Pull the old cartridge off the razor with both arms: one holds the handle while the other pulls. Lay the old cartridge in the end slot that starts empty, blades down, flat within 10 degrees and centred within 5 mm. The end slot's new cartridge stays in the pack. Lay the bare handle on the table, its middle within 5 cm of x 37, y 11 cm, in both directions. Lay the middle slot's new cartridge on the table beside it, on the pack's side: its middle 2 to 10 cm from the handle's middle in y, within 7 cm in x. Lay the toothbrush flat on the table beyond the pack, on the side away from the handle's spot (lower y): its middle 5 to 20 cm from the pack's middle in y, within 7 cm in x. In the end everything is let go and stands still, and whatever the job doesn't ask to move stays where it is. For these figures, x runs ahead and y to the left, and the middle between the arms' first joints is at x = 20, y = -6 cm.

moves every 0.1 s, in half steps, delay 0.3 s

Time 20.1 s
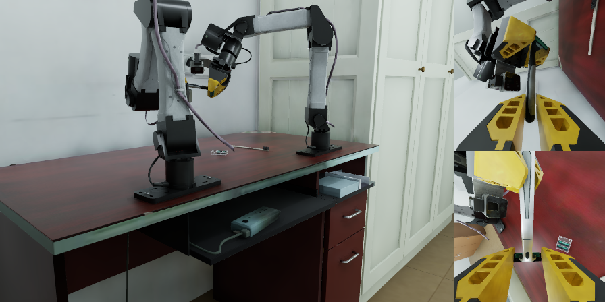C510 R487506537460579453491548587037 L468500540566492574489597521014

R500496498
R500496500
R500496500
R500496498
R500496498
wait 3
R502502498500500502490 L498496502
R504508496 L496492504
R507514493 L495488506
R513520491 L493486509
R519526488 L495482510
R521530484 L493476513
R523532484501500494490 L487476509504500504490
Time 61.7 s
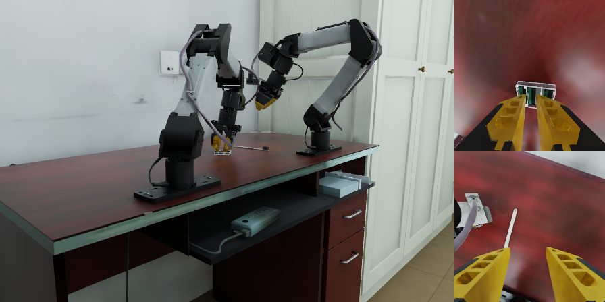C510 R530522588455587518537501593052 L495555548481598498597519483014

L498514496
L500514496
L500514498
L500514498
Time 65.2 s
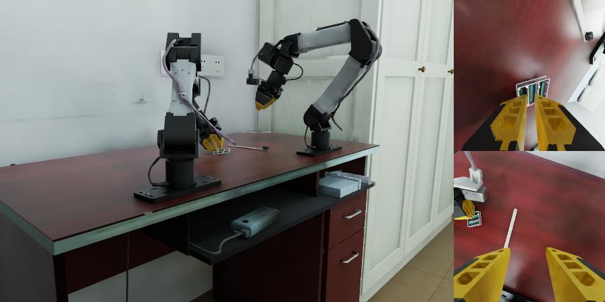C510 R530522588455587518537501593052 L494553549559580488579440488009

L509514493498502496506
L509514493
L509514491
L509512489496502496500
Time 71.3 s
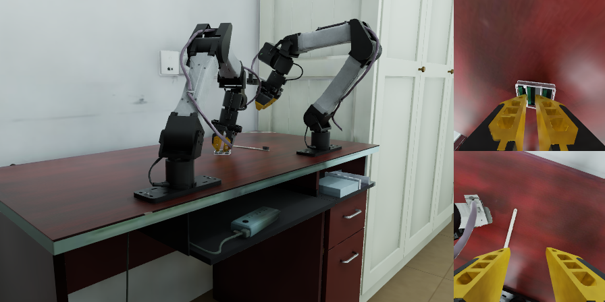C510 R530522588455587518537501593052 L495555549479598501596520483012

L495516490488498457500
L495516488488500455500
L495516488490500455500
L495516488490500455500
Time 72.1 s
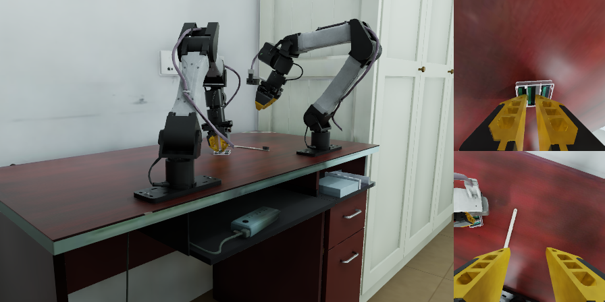C510 R530522588455587518537501593052 L495555549515599494597484484011

L493520489
L493520489
L493520489
L493520489
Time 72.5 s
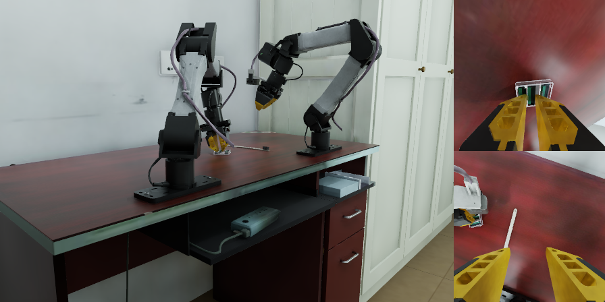C510 R530522588455587518537501593052 L495554549519598494597480484011

L493520489493500491500
L493518489492500481500
L495518488492500475500
L497518488492500471500
L497518488490500471500
L499520488490500471500
L499520490492502481500
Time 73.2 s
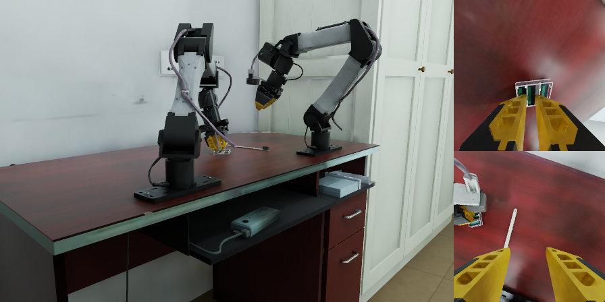C510 R530522588455587518537501593052 L495554549528596494594471484011

L501520490493502489500
L501522490494502497500
L499522490494502499500
L497522490494502500500
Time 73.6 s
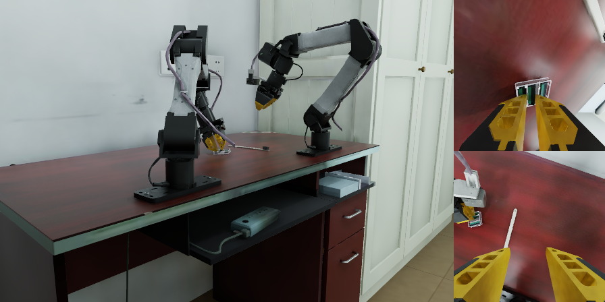C510 R530522588455587518537501593052 L494554549541591493590458485011

L497520490494500500500
L497520490494500500500
L497520490492500501500
L497520488492500501500
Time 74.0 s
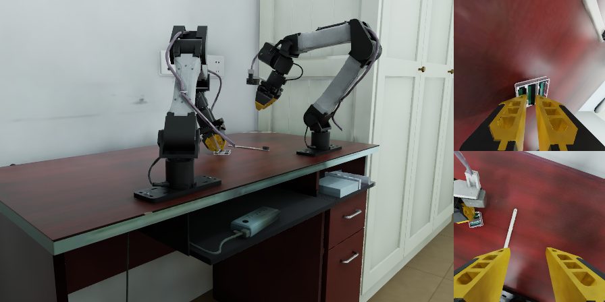C510 R530522588455587518537501593052 L495554549543590492589457485011

L497520490494500502500
L497520490494500502500
L497520490494500502500
L497520488492500503500
L499518488492500497505
L499516490491502491500
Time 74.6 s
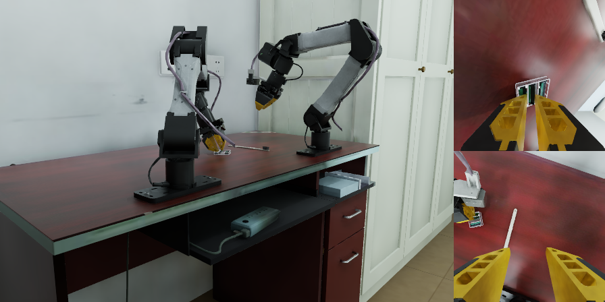C510 R530522588455587518537501593052 L495554549543590492589456485010

L499514492493502485500
L499514492493502483500
L501512492493500483500
L501510492493502483500
L501512492493502487500
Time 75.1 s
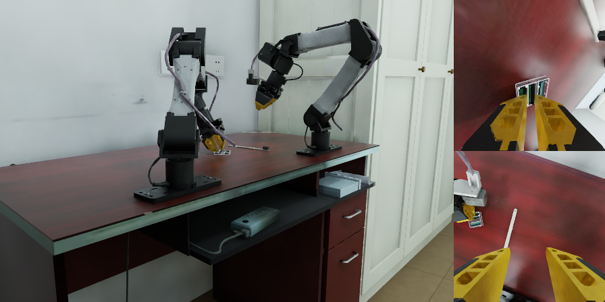C510 R530522588455587518537501593052 L495554549548587491586451485009

L501514494495502492500
L503514492
L501514492
L501516492
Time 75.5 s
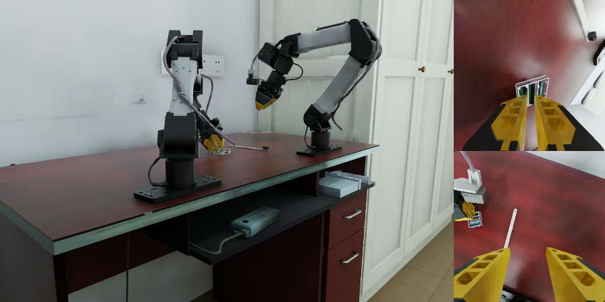C510 R530522588455587518537501593052 L494553549555583490582444486009

L501516492
L501514492
L501514492
L501514492494502497505
L503514492493502491500
L503512494493502487500
L503512494493502485500
L503512494495502484505
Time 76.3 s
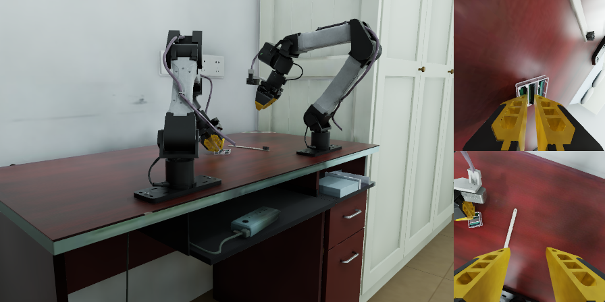C510 R530522588455587518537501593052 L494553549557582490581443486008

L505512494495502484500
L503512494495502490500
L503512494
L500512496
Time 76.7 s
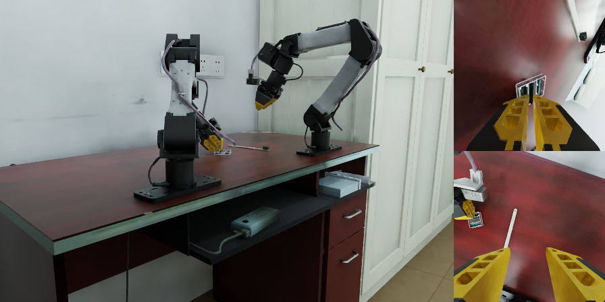C510 R530522588455587518537501593052 L494553549564576489575435488005

L498512496
L498512496
L500512496
L498512496
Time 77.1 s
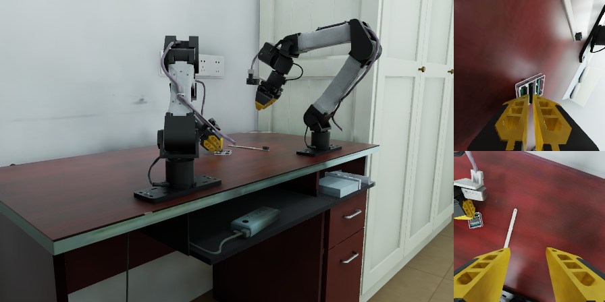C510 R530522588455587518537501593052 L495553548567574488573432488004

L498512496
L498512496
L498512496
L500510496498502504514
L500508496498502504514
L498512496500502520510
L494518495501502540500
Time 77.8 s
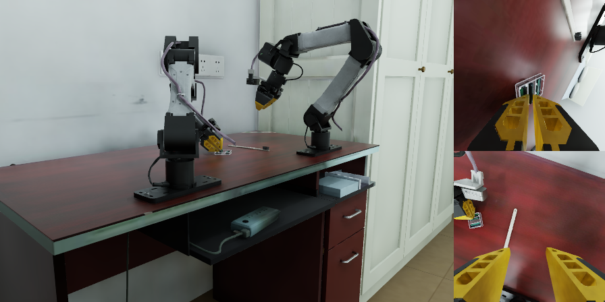C510 R530522588455587518537501593052 L495553548568573488572431489006

L492520495503502556500
L489522493503502564500
L487522491502500568500
L483522489502498570500
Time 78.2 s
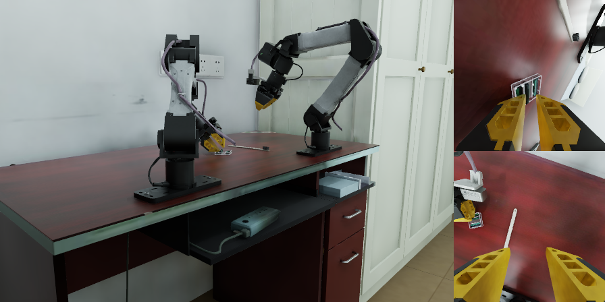C510 R530522588455587518537501593052 L496552548565575489574434488015

L481522490502496572500
L479522490502496572500
L477520490502494570500
L475520490504494570500
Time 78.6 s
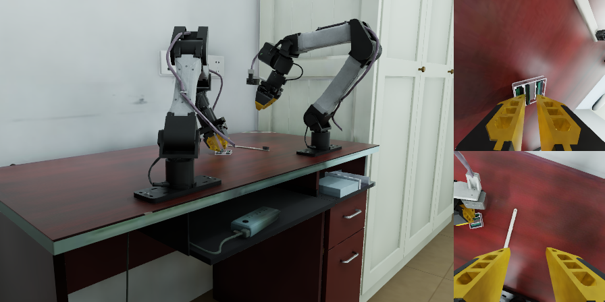C510 R530522588455587518537501593052 L496553549541591491589458484015

L475510490502494552500
L475500490499492534500
L479496494504490530500
L488494499511488533500
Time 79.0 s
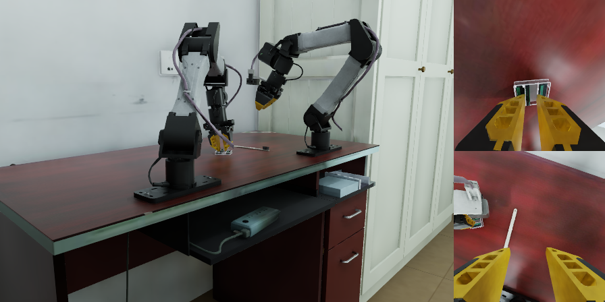C510 R530522588455587518537501593052 L496554549511599495598488482015

L486494499508488529500
L482494496506490522500
L484492495505492514500
L488492495503494508500
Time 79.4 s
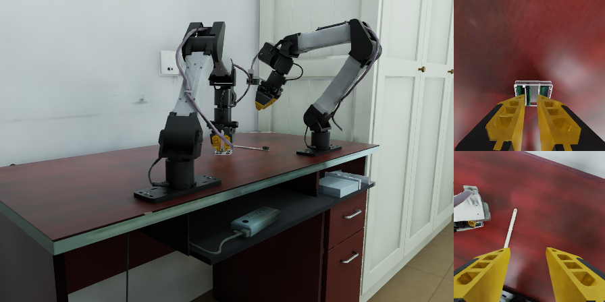C510 R530522588455587518537501593052 L496554549498600497599502483015

L492488499504494506500
L492488501504494506500
L494488499504496504500
L494488500
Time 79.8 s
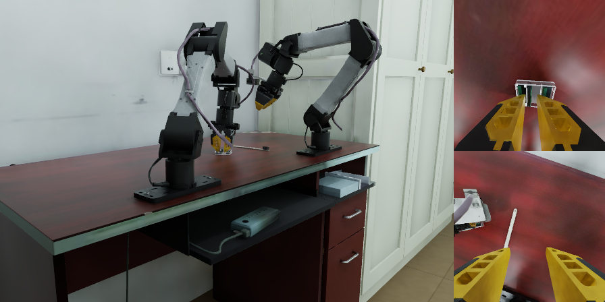C510 R530522588455587518537501593052 L496555548492600498598507484015

L496488500
L496488500
L496488500
L496488500
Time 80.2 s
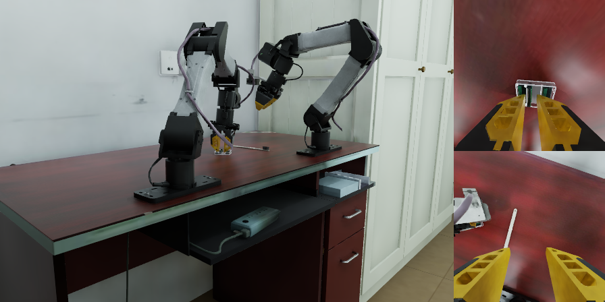C510 R530522588455587518537501593052 L495555548491600498599509486015

L498488500
L500488502
L502488504
L502490506
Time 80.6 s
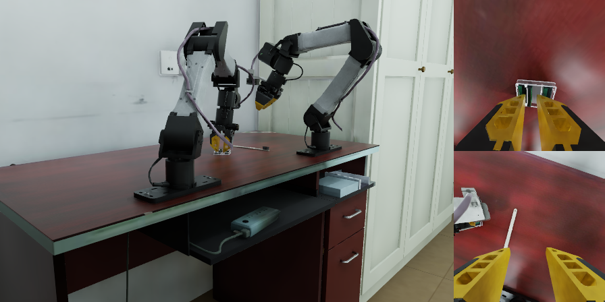C510 R530522588455587518537501593052 L495555548490599498598510486015

L502490506
L500484506
L499480508
L499482508
L499484510506500498500
L501486512506500498500
L501486508
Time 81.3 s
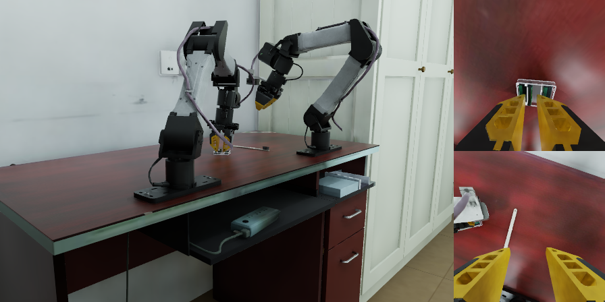C510 R530522588455587518537501593052 L494554547489599498598510486016

L500490506
L500492506
L500492506
L500494506
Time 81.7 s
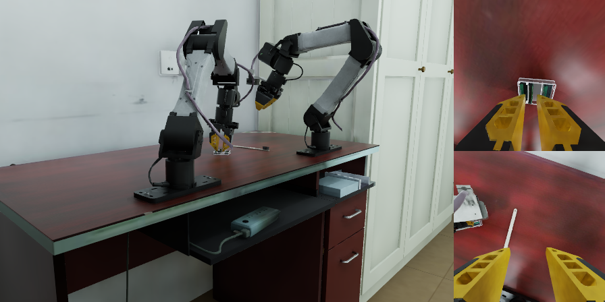C510 R530522588455587518537501593052 L494554548490599499599510486016

L502494506
L502494506
L502494506
L502494506
L502496506
L500498504
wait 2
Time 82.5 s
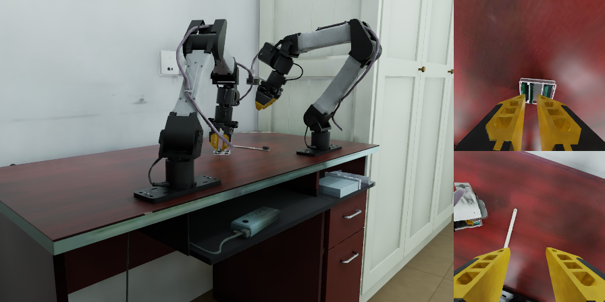C510 R530522588455587518537501593052 L494553548490599500599510487016

hold
L500502500
L500506498
L500508498498500500500
L500512496
L500512496
L500512496
L500510496
L500512496
L500512496
L500512496
L500510494
L500510494
L500510494
L500510494
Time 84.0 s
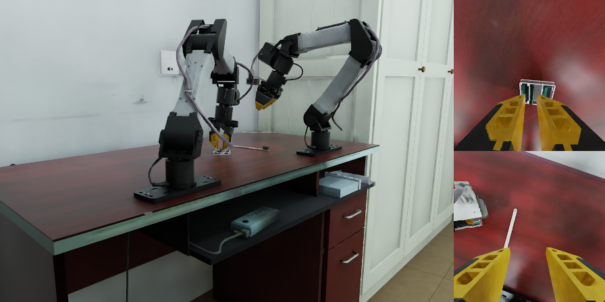C510 R530522588455587518537501593052 L494553549490599501599510487016

L500510494
L500510494
L499510492
L500508494
L500506496
L500504498
L500504498
L500504498
hold
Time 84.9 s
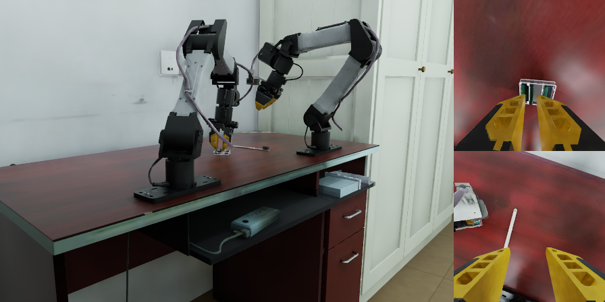C510 R530522588455587518537501593052 L494553548490599500599510487016

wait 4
L500504500498500500500
L500506500
L500506500
L500504500
hold
hold
L500502500498500500494
L500502500498500500494
L500500502500500500492
L500496504502500500493
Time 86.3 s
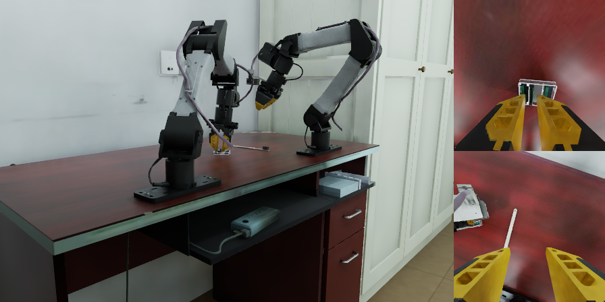C510 R530522588455587518537501593052 L494554548490599499599510487015

L500496504502500500495
L500496502500500500495
L500496502500500500495
L500496504502500500495
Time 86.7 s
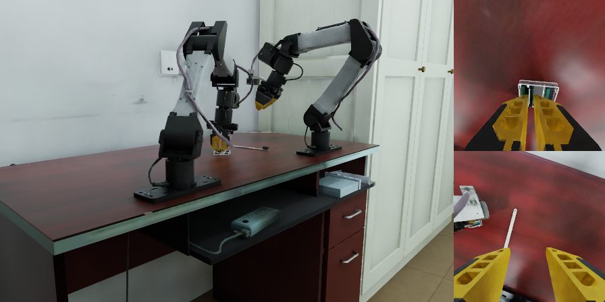C510 R530522588455587518537501593052 L494555548490599498599510487006

L500496506502500500504
L500496504
L500496504
L500496504
L500496504
L500496504
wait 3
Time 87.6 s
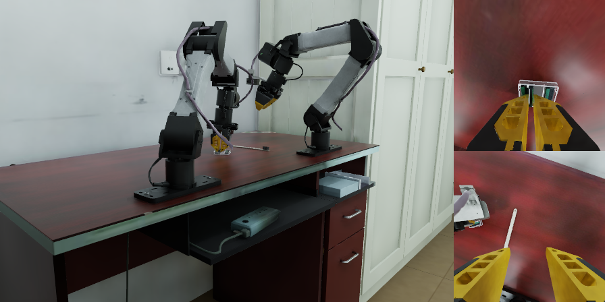C510 R530522588455587518537501593052 L494554548490599499599510487005

hold
L500506496498500500490
L500510496
L500510496
L500508496
L500508494496500502514
L500508494496500502507
L500506498
hold
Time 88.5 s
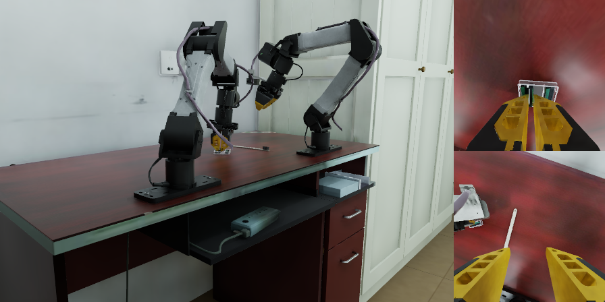C510 R530522588455587518537501593052 L494554549490599499599510487006

hold
hold
L502498500500500500500
L502494500
L502490502502500500500
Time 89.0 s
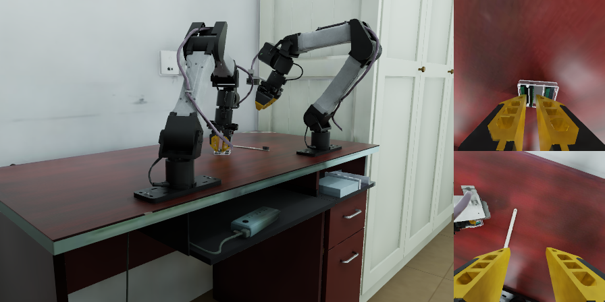C510 R530522588455587518537501593052 L494555548490599499599510487013

L502486504504500498500
L502486504
L502486504
L500486504
L500486504
L500486504
L500486504
L500486504
L500486504
L500486504
L500488504
L500488504
L500488502
L500488502
L500492500
hold
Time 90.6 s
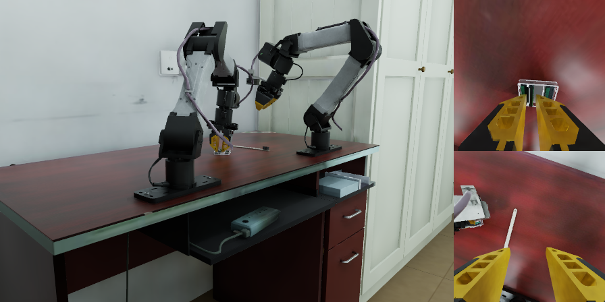C510 R530522588455587518537501593052 L494554548490599499599510487013

hold
hold
hold
hold
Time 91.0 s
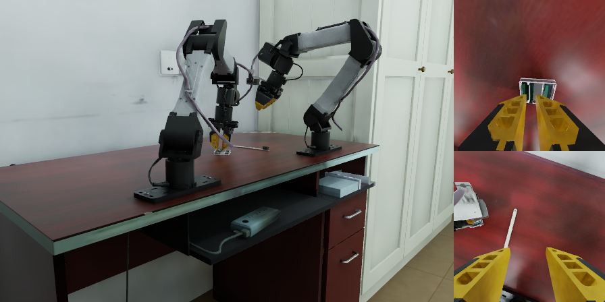C510 R530522588455587518537501593052 L494553549490600500599510487013

hold
L500504498
L500506498
L500508496
L498510496496500502500
L498510496
L500510496
L500510498
L500510498
L500510498
L500508498
L500508498
L502508498
L500508498
L500508498
L502508498
L502508498
L502506500
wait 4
L500498502
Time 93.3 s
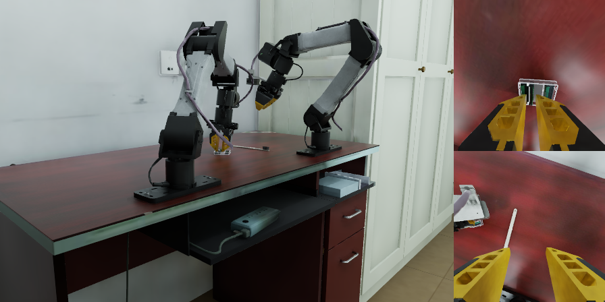C510 R530522588455587518537501593052 L494554548490599498599510487013

hold
L500496502
L500496502
L500494502502500500500
L500496502
L500496500
L500496500
L500496500
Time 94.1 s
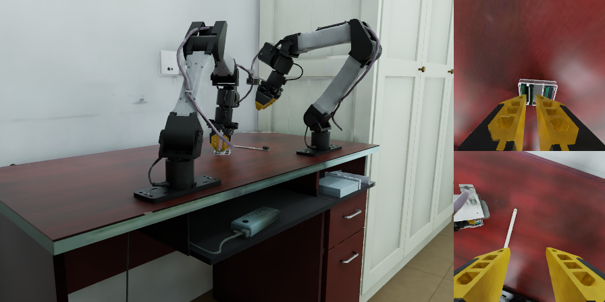C510 R530522588455587518537501593052 L494554549490599499599510487013

L500496500
L498496500
L498496500
L500496500
L500496500
L500496500
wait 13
L500496500
L500494500502500500500
hold
hold
L500504496
L498506496
L498506496
L498506496
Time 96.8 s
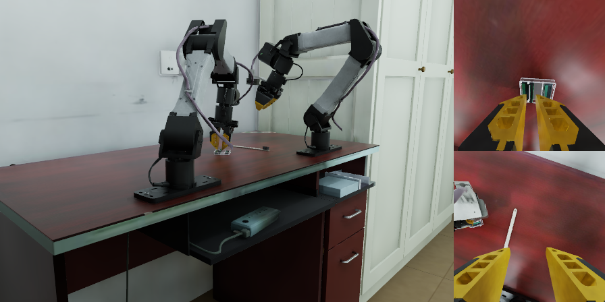C510 R530522588455587518537501593052 L494553549490600500599510487013

L500506496498500500495
L500504498498500500495
L500504498500500500495
L500502500500500500495
L500502500500500500495
hold
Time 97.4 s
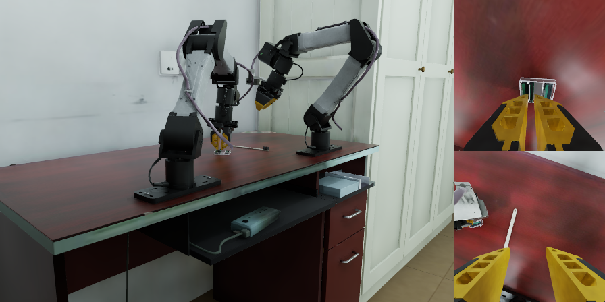C510 R530522588455587518537501593052 L494553548490600500599510487006

hold
hold
L500500500500500500505
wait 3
L500502500500500500514
L500502500500500500514
L500502500500500500510
hold
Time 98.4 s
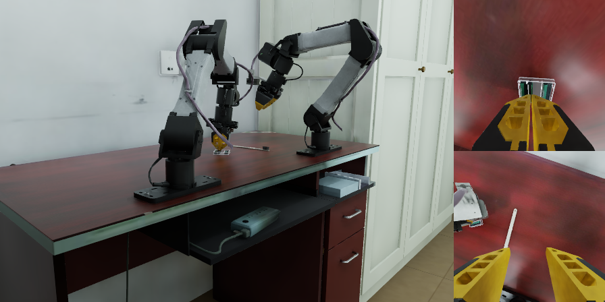C510 R530522588455587518537501593052 L494553548490599499599510487002

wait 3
L498504500
L498504500
L498506498
L498504498
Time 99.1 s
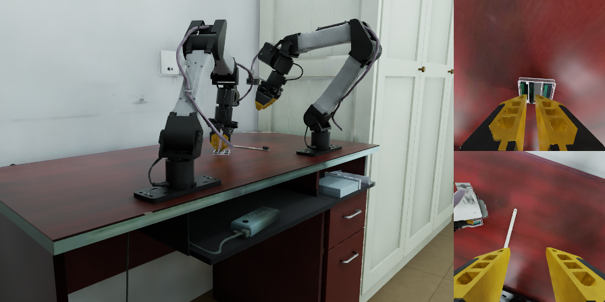C510 R530522588455587518537501593052 L494553548490599500599510487011

hold
hold
hold
hold
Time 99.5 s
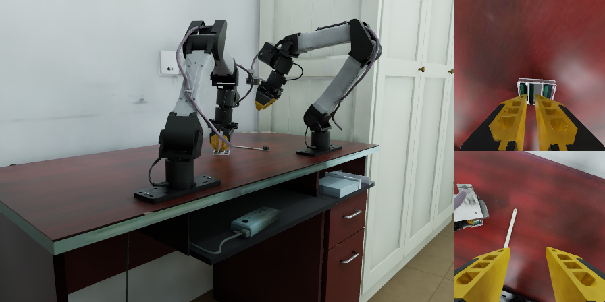C510 R530522588455587518537501593052 L494554548490599500599510487011

L498498500498502504500
L498498502499500510500
L500498502501500516500
L499498506503500518500
L503498508504500520500
L502500506504500520500
L503500508501498516500
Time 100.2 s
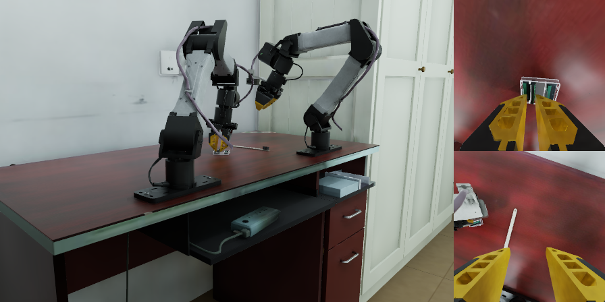C510 R530522588455587518537501593052 L493554548486599500598514487011

L501502510501498510500
L501504512500498506500
L501510510
L503510508
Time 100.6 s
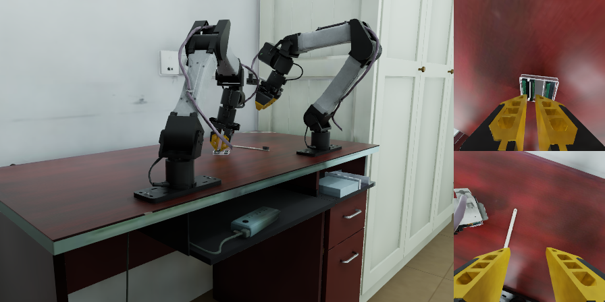C510 R530522588455587518537501593052 L493553547479598501597521486011

L502510506
L504506502
L502506502
L502506498
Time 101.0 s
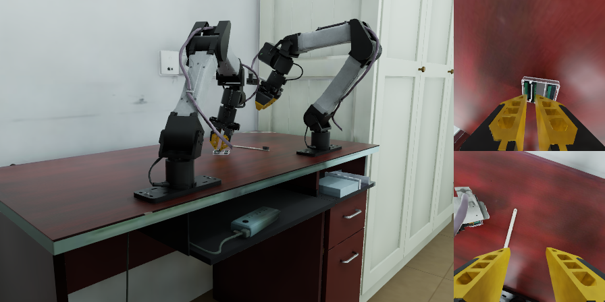C510 R530522588455587518537501593052 L493553549477597501596523487011

L502504498
hold
hold
hold
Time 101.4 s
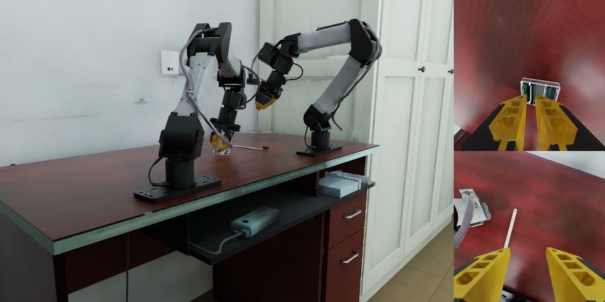C510 R530522588455587518537501593052 L493554549476597501596524487011

L504498500
L506498500
L508498499
L506498500502502498500
L504498500
L502498498
L502498498
L502498498
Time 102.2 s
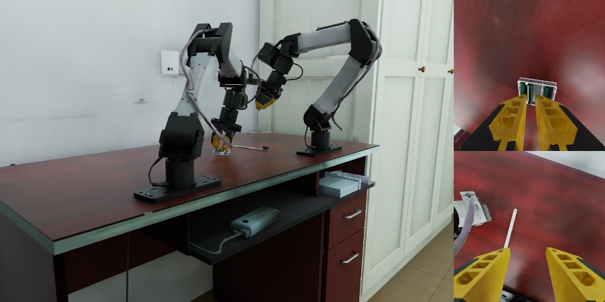C510 R530522588455587518537501593052 L494554549476597501596524487011

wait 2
L500498496
L500498496
L500496496
L500496498
L500496498
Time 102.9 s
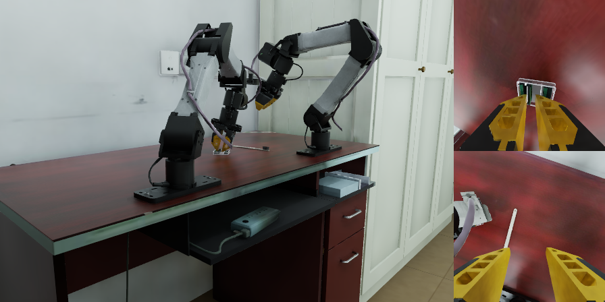C510 R530522588455587518537501593052 L494554549477597501596523487011

L500496498
L500496498
L500496500
L500496502
L500496502
